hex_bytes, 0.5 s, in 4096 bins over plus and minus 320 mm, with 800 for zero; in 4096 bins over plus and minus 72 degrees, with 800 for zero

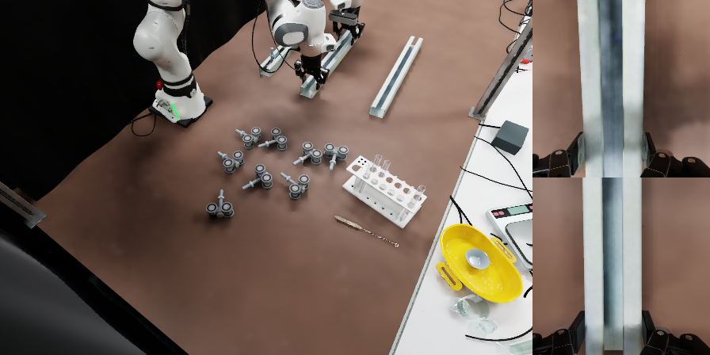R 129 839 1063, 4 99 9, 85 1 -53, 57. L 314 840 1364, 0 100 1, -84 -1 54, 57. Camera 870, -5 81 58, 100 7 0

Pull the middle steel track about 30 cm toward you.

7FF58280A800800800A18800A8480A800800800A0E
